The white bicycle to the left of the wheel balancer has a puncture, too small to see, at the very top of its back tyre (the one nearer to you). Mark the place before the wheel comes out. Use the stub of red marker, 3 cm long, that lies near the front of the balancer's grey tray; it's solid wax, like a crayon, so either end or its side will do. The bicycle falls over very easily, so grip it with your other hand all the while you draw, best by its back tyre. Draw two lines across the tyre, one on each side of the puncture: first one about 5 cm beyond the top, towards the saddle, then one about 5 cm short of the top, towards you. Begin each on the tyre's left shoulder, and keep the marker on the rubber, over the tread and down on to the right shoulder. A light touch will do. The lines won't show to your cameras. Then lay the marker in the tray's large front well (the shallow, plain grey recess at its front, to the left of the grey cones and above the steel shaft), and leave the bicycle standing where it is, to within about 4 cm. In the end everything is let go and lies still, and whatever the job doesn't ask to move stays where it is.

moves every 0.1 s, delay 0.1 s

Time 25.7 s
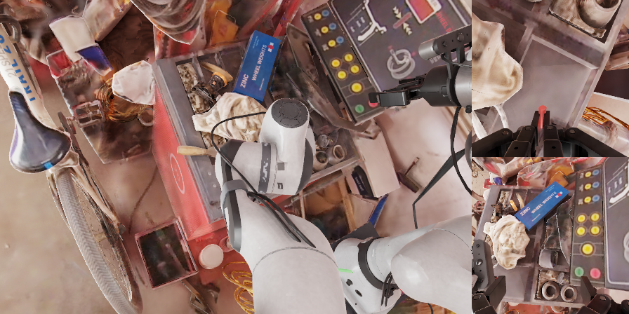C566 R611633347478588542588499547089e667587208 L565710322524597502580482443007e520594217

R494504496 L469482479491463485494
R487509492 L469481480491463485494
R472519482499499501500 L468479482491464485494
R459528473 L467478484492464486494
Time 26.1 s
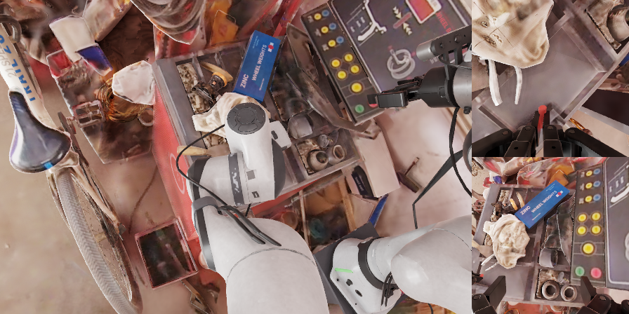C566 R607636345479589541588499548089e668587208 L555707317536593504591466476007e513585214

R443537463499499504500 L466477485492463486494
R434544456500499504500 L466477486492463486494
R430549452500499505500 L466477486492463486494
R429551450500500505500 L465477487492463486494
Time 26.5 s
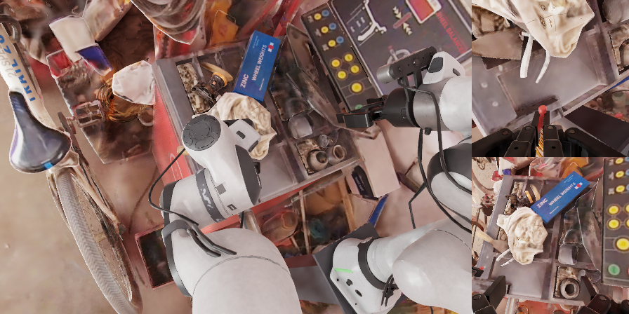C566 R588649333476589539586501550089e671587210 L545703313545589511588454511007e505577210

R430551451499500505500 L460480487490464486494e459472485
R430551452498500504500 L456483486489464485494e457475486
R429552453497500504500 L443492485487466484494
R427553453497499504500 L433501484485468483494
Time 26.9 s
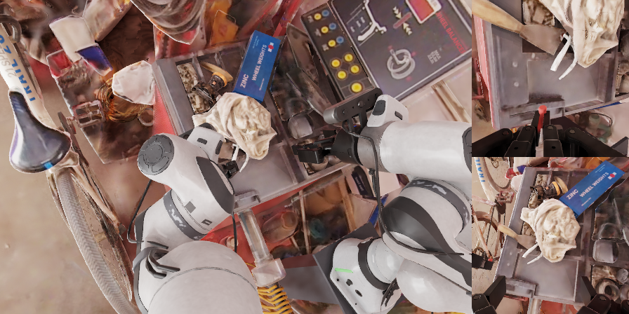C566 R570661320473588539586504552089e672583215 L534702308550585517575447541007e497572208

R425555453496499503500 L424510482482470482494
R424557452495499503500 L420515481481472480494
R422558451494500502500 L418518483480473480494
R419558449493500503500 L417520486480474480494
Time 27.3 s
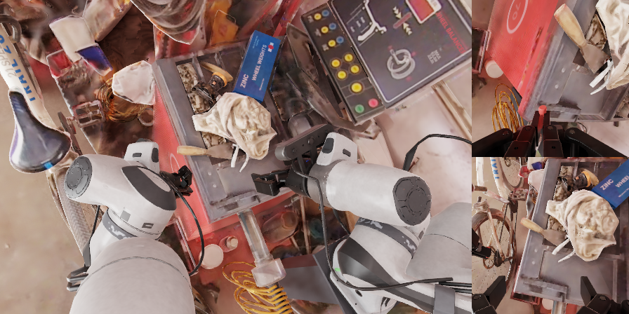C566 R548677305469587539584506554089e655571226 L506708299561577517546448572007e487571212

R419558450492500503500 L417523488480474481494
R419559451492499503500 L416527491480475482494e474524544
R423561450492499503500 L415531492479475483494e471531550
R425562448492499504500e398511520 L414533492479475483494
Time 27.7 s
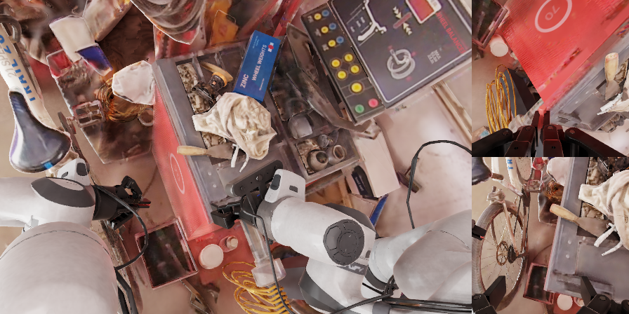C566 R530693292468587536583508555089e631566232 L481715292570568520516457589007e478576221

R427567443492499505500e401524507 L413534493478476482494
R429573437493499505500e403537495 L412536493477477482494
R442564446495499504500e419535492 L437529499483485488494
R442575439495499504500e416547484 L435532498482486488494e459547539
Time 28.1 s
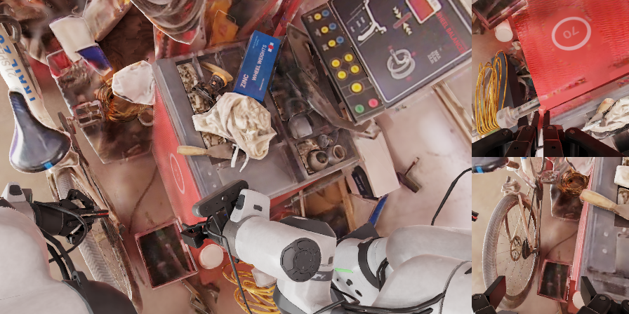C566 R517702283464588532581513557089e615569234 L460722288575560526490471595007e468584231

R442586436495500504500e414559476 L433534496481485487494e451551535
R442595435496500504500e414572468 L428546500479483484494
R441603435497501503500e416584462 L422558502478482483494
R442607437498501503500e423593459 L434569509480485484494
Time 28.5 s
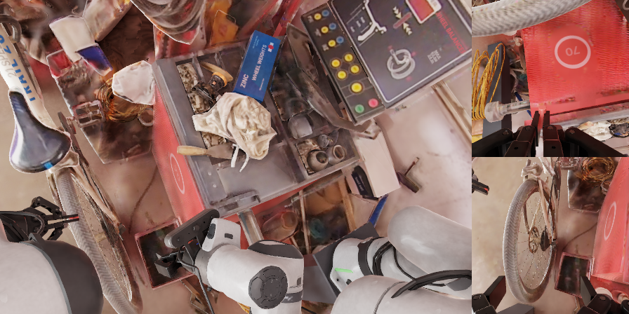C566 R504719265459588526579519558089e598581230 L441731286577555532469489594007e455598240

R443605443499500503500 L448575517483488486494
R443598452500499503500 L465571523486491488494e453582516
R442591457500498504500 L475565525489493490494e461574510
R443582467499500504500 L481552523491495492494
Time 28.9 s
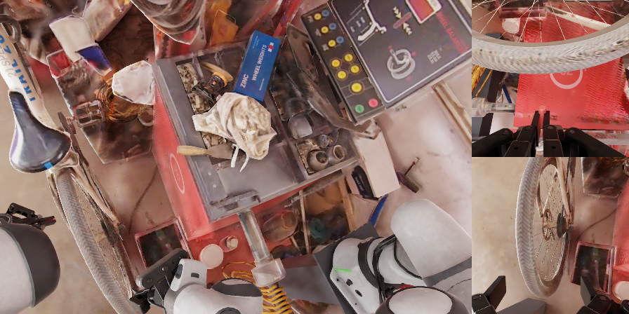C566 R489748245458588523577521560089e581606220 L428751289579550534457507590007e441618246

R446578474499500504500 L482541520493495493494
R453570485499501503500 L484529515495496495494
R459564493498502502500e476570508 L487521512496497495494
R466553498498502502500e480557512 L491514509497498496494
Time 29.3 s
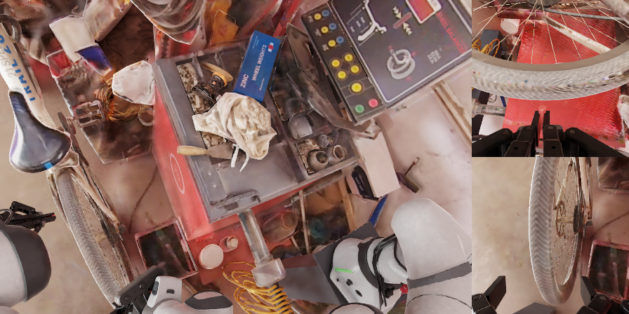C566 R479764240455586523576524561089e575624217 L425758292579550535454512588007e436627247

R472544501 L494509508498499496494
R478532505 L496506506498499497494
R482523503 L496505506498499497494
R487515500 L497505505498499497494
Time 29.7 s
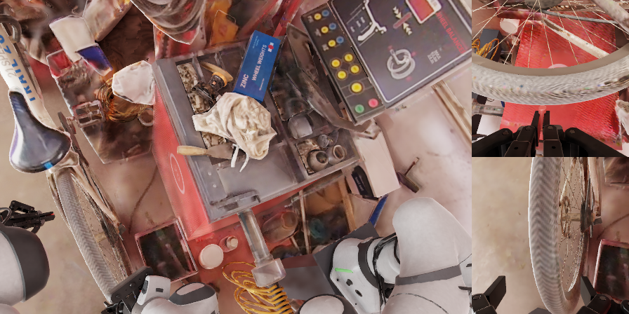C566 R473774241454586521576526560089e571635219 L424759293580549535453513588007e435629246

R491511499 L497505504498499497494
R494508500 L497505503
R496507502 L498504501
R497506503 L498503500
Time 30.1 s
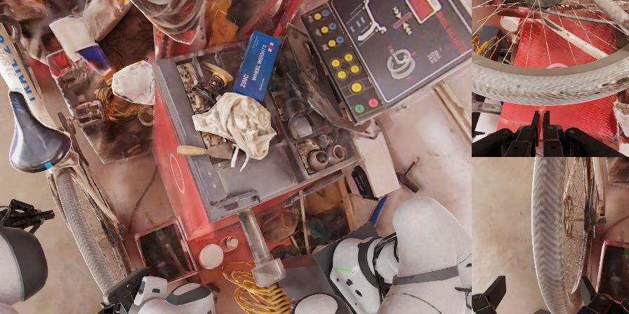C566 R472775240453586521575526560089e571637220 L423760294580548535453515587007e434631246

R497506503 L500501500
R497505503
R498504502 L501498500
R499503501 L501498499
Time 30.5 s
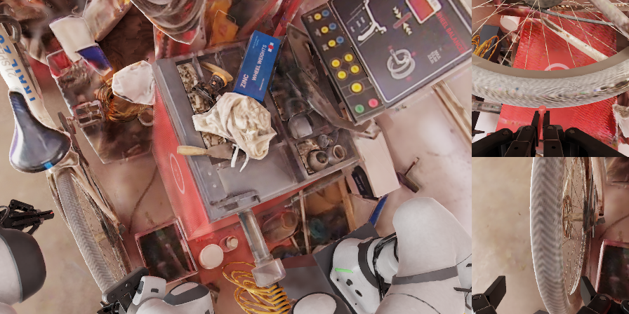C566 R471776241454586522576525559089e570638220 L423761295581547535453515587007e434632246

L501498499
L501498498
L501498498
L501498498
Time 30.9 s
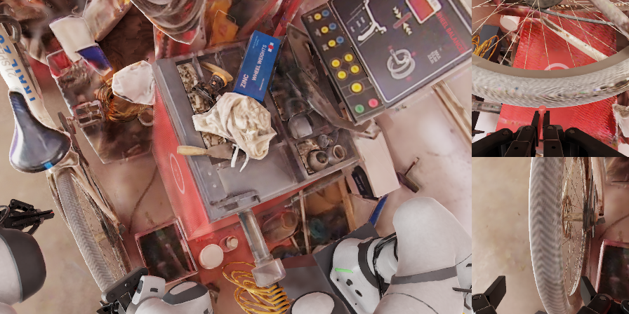C566 R471777241454586522576525559089e570639220 L423761294581547535453515587007e434632246

L501498498
L501498498
L501498498
L501498498
L501498498
L501498499
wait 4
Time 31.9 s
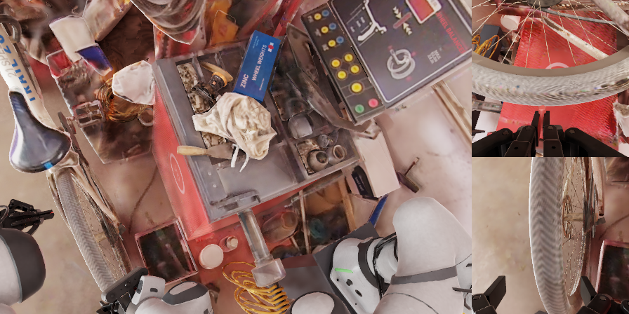C566 R471777241454586522576525559089e570639220 L423760294581547535453515587007e434631246

hold
L499502500
L499502500
L499502500
R498506501 L500505500
R495514502 L501508500
R490524504 L503513500
R484534506 L504519499
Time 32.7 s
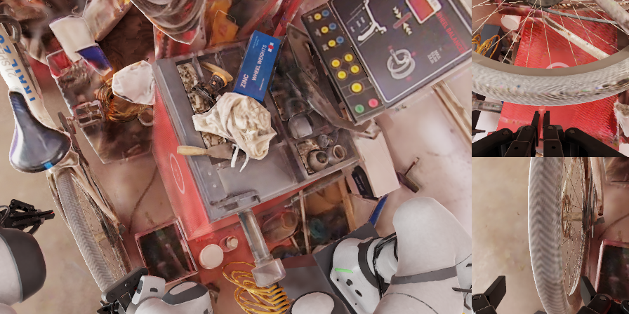C566 R471779241455587522577524559089e570641221 L424760294581547535453516587007e434632246

R481537507499500501492 L504522499
R480536507499500502492 L503524500
R481531505499500502489 L501523502
R483525502499500502495 L499521504
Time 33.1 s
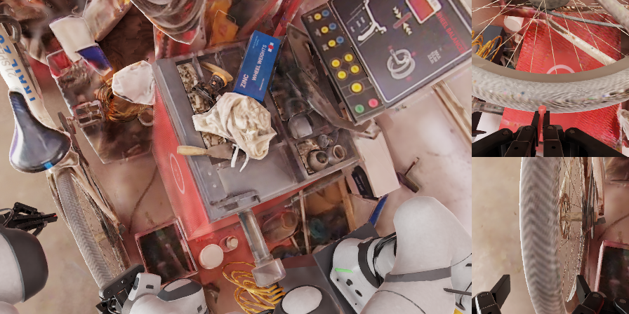C566 R468787244455587523577524559078e569648223 L426764292581548534454518587007e434633246

R486518499499500501481 L499521507503500501494
R487512498499500501485 L500521509503500501494
R489508498499500501474 L502517511503499501494
R490506498499500501484 L503512512503499501494
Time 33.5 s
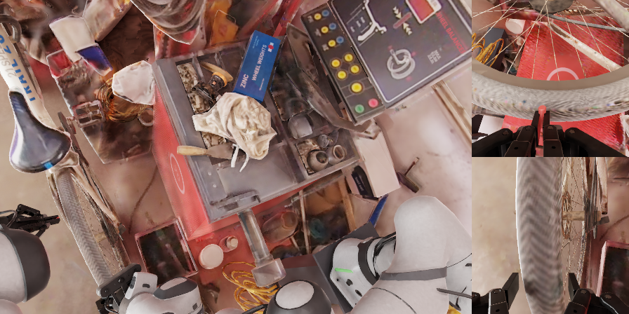C566 R466789243456587523577524559057e568652225 L427767292582548533455517588007e434635247

R492506499499500501460 L503507513503498501494
R491506499499500502460 L503504513503498501494
R491506498499500502460 L502503512503498501494
R491506498499500502460 L501502512502498501494
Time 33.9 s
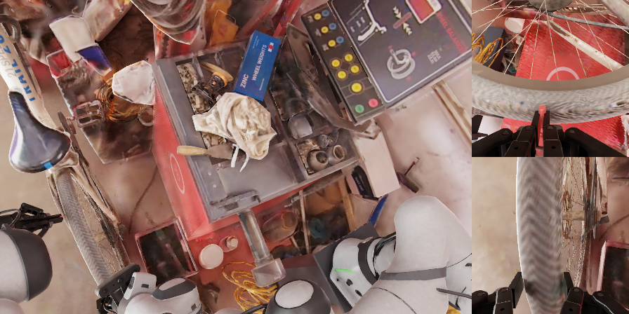C566 R466789243456587523577524559052e568652225 L428767293582547533455517588007e435635247

R491506499499500502460 L501500511502498501494
R491506498 L501499511502498501494
R491506498 L500499511502498501494
R491506499 L500500510502497501494
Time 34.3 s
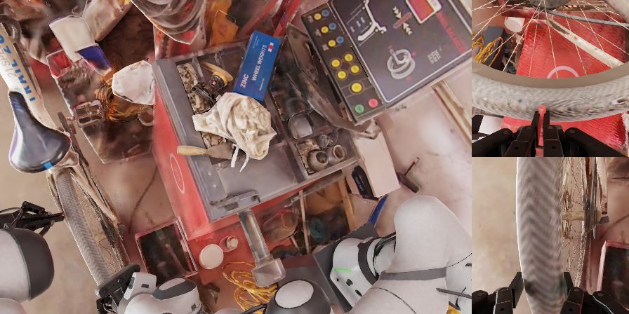C566 R466789243456587523577524559052e568652225 L429766294582547532456516588007e435635247

R491506499 L500500508502497501494
R491506498 L500501507501497501494
R491506499 L500502507501497501494
R491506499 L500502507501497501494
R491506499 L500502507501497501494
R491506498 L499502507501497501494
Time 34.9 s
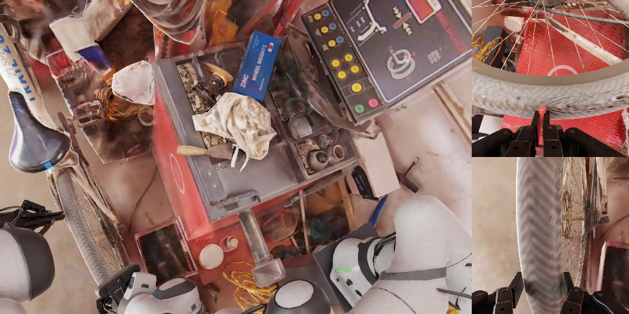C566 R466789243456587523577524559052e568652225 L429765295582547533456516588007e436635247

R491506498 L500502506
R491506498 L500501504
R491506499
R491506499
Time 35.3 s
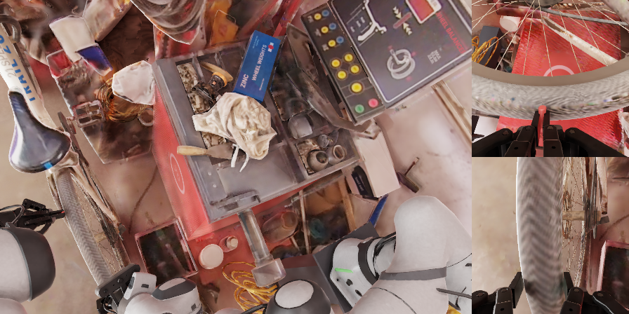C566 R466789243456587523577524559052e568652225 L429766296581548535454515587007e436635247

R491506499
R491506499
R491506498 L503498502
R491506498 L506497503
R491506499 L509495505
R491506499 L510493505
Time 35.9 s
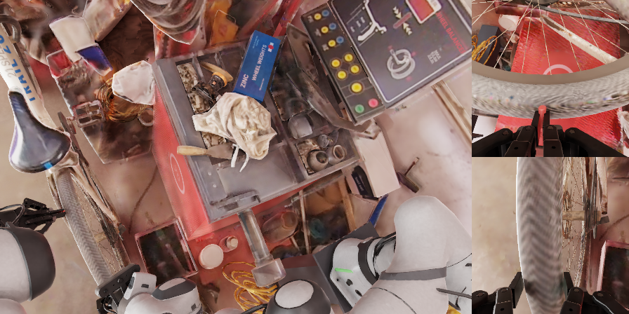C566 R466789243456587523577524559052e568652225 L431765297581547535453515587007e437633248

R491506498 L510492505
R491506499 L509491505
R491506498 L509491505
R491506499 L509492505
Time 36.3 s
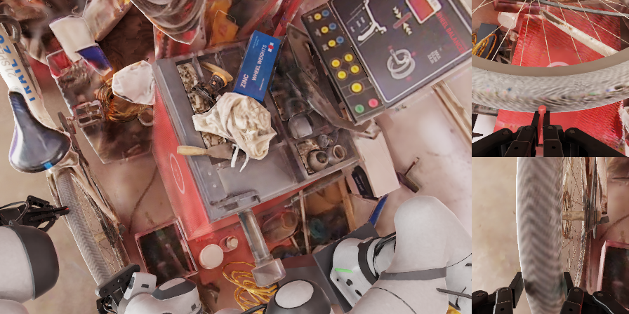C566 R466789243456587523577524559052e568652225 L432763299581547535454514587007e438631248

R491506498 L509494505
R491506498 L509497504
R491506498 L507499504
R491506498 L506501503
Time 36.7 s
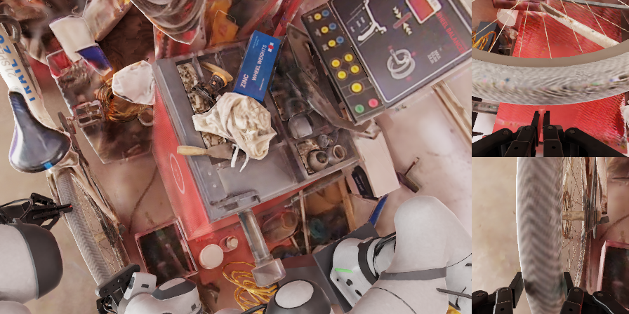C566 R466789243456587523577524559052e568652225 L435761300581547535454514588007e440630248

R491506498 L504502503
R491506498 L503504502
R491506498 L501503501
R491506498 L501503501
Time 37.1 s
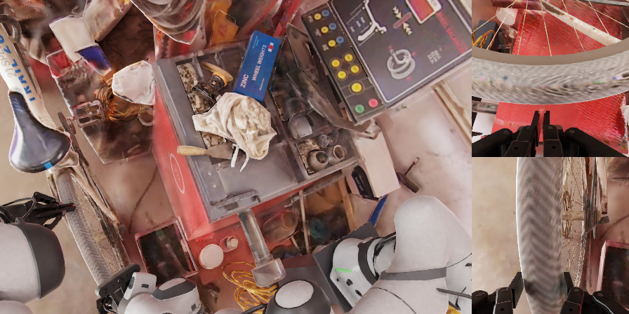C566 R466789243456587523577524559052e568652225 L436762301581547535454514588007e440629249

R491506498 L501503500
R491506498 L501503500
R491506498 L500503500
R491506498 L500503500
R491506498 L500503500
R491506498 L500503500
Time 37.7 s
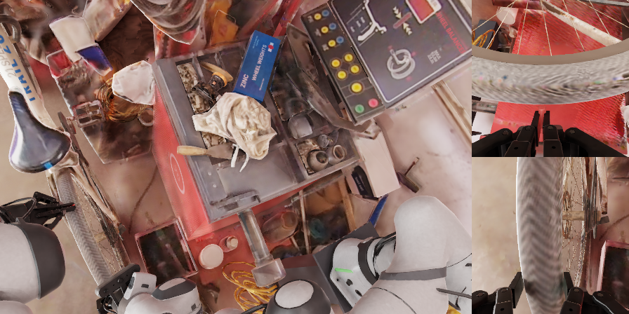C566 R466789243456587523577524559052e568652225 L436762301581547535453515587007e440629249

R491506498 L503503501
R491506498 L505503502
R491506498 L506505504
R491506498 L506506504
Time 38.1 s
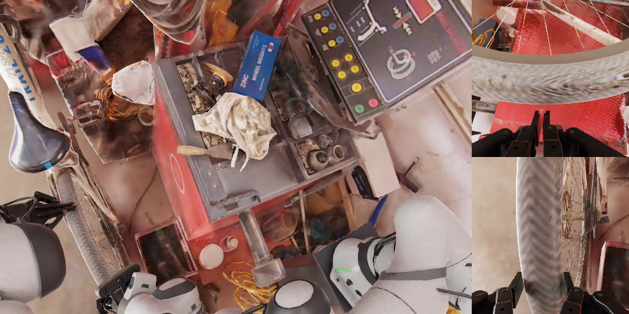C566 R466789243456587523577524559052e568652225 L437762302581547535453515587007e441630249

R491506498 L507508504
R491506498 L506508504
R491506498 L504509504
R491506498 L503509504
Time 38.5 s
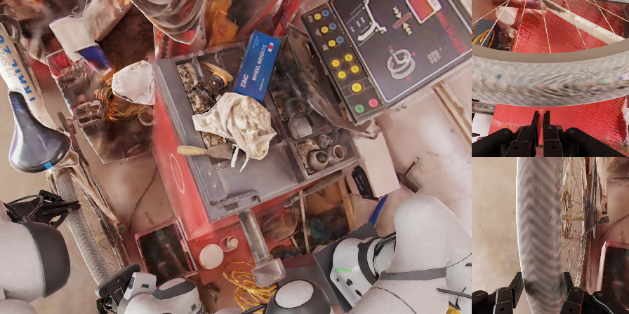C566 R466789243456587523577524559052e568652225 L440763303581548535453515587007e442630249

R491506498 L502510504
R491506498 L502511504
R491506498 L501511504
R491506498 L500511504
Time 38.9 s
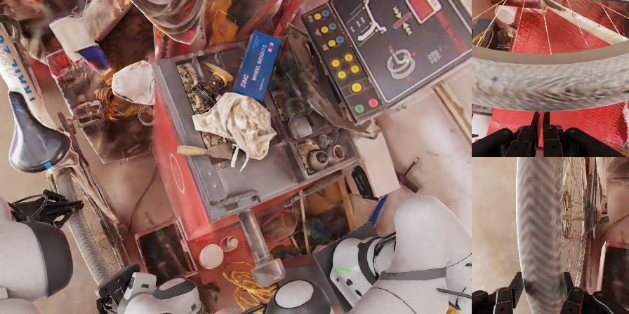C566 R466789243456587523577524559052e568652225 L442765303580548535453515587007e443631250

R491506498 L498511503
R491506498 L497511502
R491506498 L496509502
R491506498 L495508501
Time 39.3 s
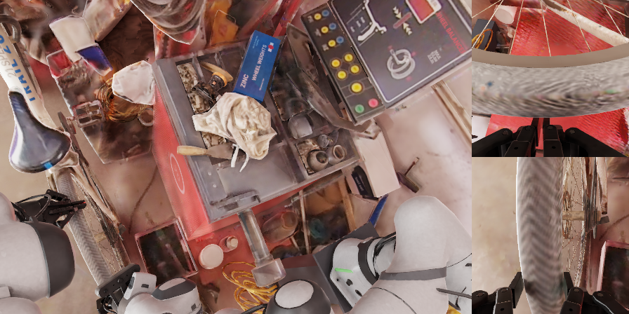C566 R466789243456587523577524559052e568652225 L443766304580548535453515587007e443632250

R491506498 L495507501
R491506498 L494506500
R491506498 L494506500
R491506499 L494506500
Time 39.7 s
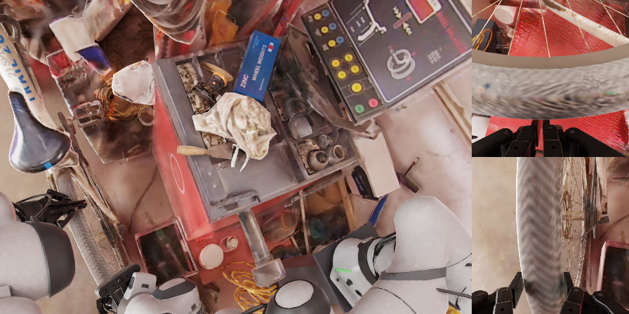C566 R466789243456587523577524559052e568652225 L443766304581548535453515587007e443632250

R491506498 L494505499
R491506499 L494504498
R492506499 L494503498
R492506499 L494501498
